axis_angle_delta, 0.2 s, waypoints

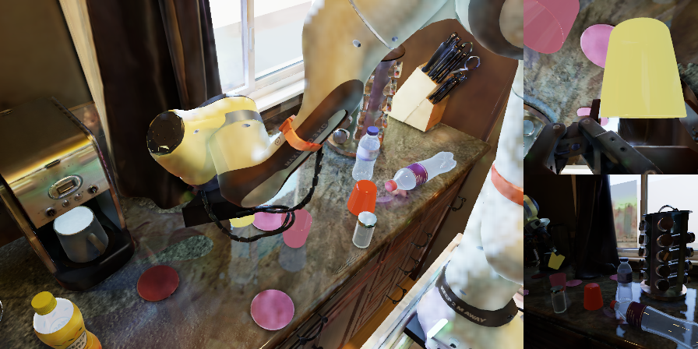R 481 185 157, 20 -51 -84, 66 70 -27, 76. Camera -7 548 749, 55 -50 -66, -67 -74 0

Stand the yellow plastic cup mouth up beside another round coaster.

position: -0.3 8.1 -2.1; rotation: -0.39 -0.92 0.07 22.3; gripper: 3.6
